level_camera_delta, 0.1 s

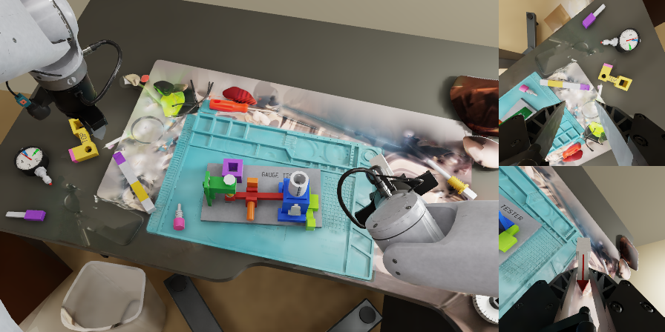R 265 667 322, 25 71 66, 77 -56 31, 16. L -291 621 423, 0 100 -1, -68 1 74, 46. Camera 790, 0 88 48, 100 0 0

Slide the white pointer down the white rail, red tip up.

R486491493495484489484 L500500500500500500501
